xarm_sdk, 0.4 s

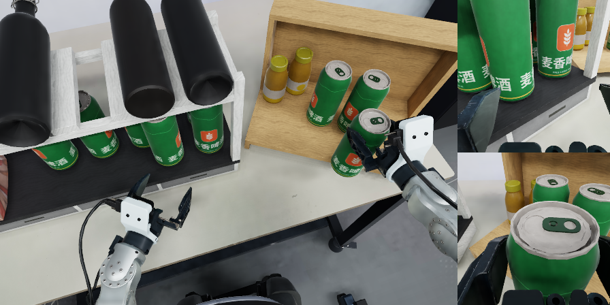R 346 -294 208, 97 14 -20, 14 -99 -1, 65. L 327 85 126, 88 -48 -6, -48 -88 0, 85. Camera 64 9 681, 49 -8 -87, -16 -99 0
right.set_servo_cartesian([346.1, -293.7, 207.6, -178.4, -78.2, 6.5])
right.set_gripper_position(644)
left.set_servo_cartesian([327.2, 85.3, 125.9, 178.3, -86.7, -26.9])
left.set_gripper_position(836)

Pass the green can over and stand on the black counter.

right.set_servo_cartesian([336.2, -238.6, 218.8, -178.8, -80.0, 15.0])
right.set_gripper_position(513)
left.set_servo_cartesian([308.9, 85.6, 133.6, 165.7, -86.9, -22.9])
left.set_gripper_position(848)
